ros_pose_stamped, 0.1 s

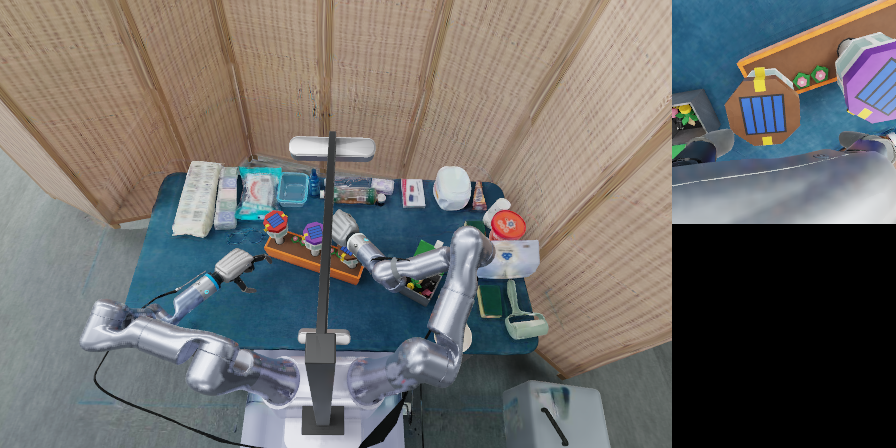R 421 -52 250, 14 -15 -98, 65 76 -2, 90, tips -17 77 139, -21 155 133, -28 82 85, -45 82 78, -63 85 72. L 320 206 172, -10 -69 -71, 84 -44 31, 88, tips 0 72 140, 10 152 148, 16 84 79, 34 89 74, 51 88 66. Camera -188 -7 1331, 52 -1 -85, 2 -100 3
right_pose: {position: {x: 0.4213, y: -0.0522, z: 0.2502}, orientation: {x: 0.342, y: 0.934, z: -0.046, w: 0.091}}
right_gripper: {position: 0.0899}
right_thumb: {thumb_x: -0.0170, thumb_y: 0.0768, thumb_z: 0.1385}
right_index: {index_x: -0.0214, index_y: 0.1552, index_z: 0.1328}
right_middle: {middle_x: -0.0282, middle_y: 0.0815, middle_z: 0.0854}
right_ring: {ring_x: -0.0450, ring_y: 0.0823, ring_z: 0.0776}
right_little: {little_x: -0.0631, little_y: 0.0850, little_z: 0.0725}
left_pose: {position: {x: 0.3199, y: 0.2056, z: 0.1724}, orientation: {x: 0.818, y: 0.432, z: -0.222, w: 0.307}}
left_gripper: {position: 0.0885}
left_thumb: {thumb_x: -0.0003, thumb_y: 0.0723, thumb_z: 0.1401}
left_index: {index_x: 0.0105, index_y: 0.1525, index_z: 0.1481}
left_middle: {middle_x: 0.0162, middle_y: 0.0841, middle_z: 0.0791}
left_ring: {ring_x: 0.0341, ring_y: 0.0894, ring_z: 0.0735}
left_little: {little_x: 0.0514, little_y: 0.0876, little_z: 0.0664}

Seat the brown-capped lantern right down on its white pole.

right_pose: {position: {x: 0.4146, y: -0.0555, z: 0.2482}, orientation: {x: 0.330, y: 0.940, z: -0.051, w: 0.076}}
right_gripper: {position: 0.0972}
right_thumb: {thumb_x: -0.0170, thumb_y: 0.0771, thumb_z: 0.1384}
right_index: {index_x: -0.0216, index_y: 0.1543, index_z: 0.1330}
right_middle: {middle_x: -0.0282, middle_y: 0.0816, middle_z: 0.0853}
left_pose: {position: {x: 0.3200, y: 0.2057, z: 0.1723}, orientation: {x: 0.818, y: 0.433, z: -0.222, w: 0.307}}
left_gripper: {position: 0.0943}
left_thumb: {thumb_x: -0.0004, thumb_y: 0.0727, thumb_z: 0.1399}
left_index: {index_x: 0.0106, index_y: 0.1520, index_z: 0.1482}
left_little: {little_x: 0.0514, little_y: 0.0876, little_z: 0.0663}
